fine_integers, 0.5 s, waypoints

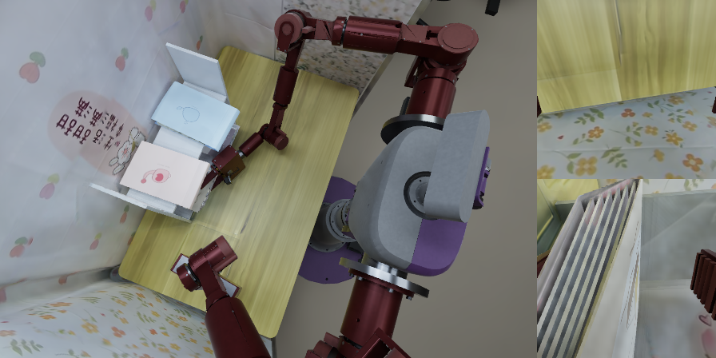R 519 87 85, 42 91 -3, 8 0 100, 65. L 344 334 210, -5 12 -99, -99 12 6, 92. Camera 243 190 1043, 8 -21 -97, -93 -36 0
51919,8737,8549,5179,20309,19953,6549,34430,33350,21035,-20442,23168,1959,9200

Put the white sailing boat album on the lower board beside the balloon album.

52000,8724,8603,5162,20277,19949,9168,34431,33347,21027,-20435,23174,1962,9200
